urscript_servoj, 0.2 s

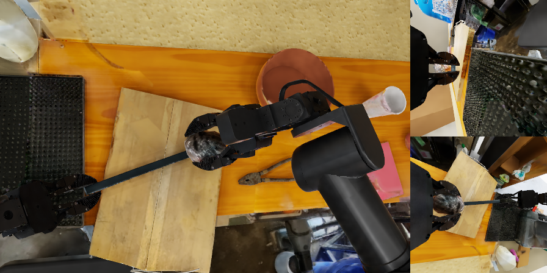R joints -54 -60 52 -99 -12 18 84, 442 -226 100, -11 49 -87, 97 23 0, 50. L joints -49 53 -68 -127 -125 -40 5, 373 -25 52, 25 -75 -61, 95 31 0, 16. Camera 330 4 858, 17 -31 -94, -7 -95 30
servoj([-0.9404, -1.0500, 0.9019, -1.7280, -0.2097, 0.3114, 1.4676]) # right
rq_move(134) # right
servoj([-0.8472, 0.9314, -1.1910, -2.2126, -2.1796, -0.6914, 0.0957]) # left
rq_move(216) # left

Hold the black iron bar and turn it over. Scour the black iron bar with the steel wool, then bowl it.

servoj([-0.9424, -1.0504, 0.9058, -1.7260, -0.2121, 0.3077, 1.4663]) # right
rq_move(233) # right
servoj([-0.8581, 0.8978, -1.2150, -2.1813, -2.1895, -0.7412, 0.0903]) # left
rq_move(255) # left
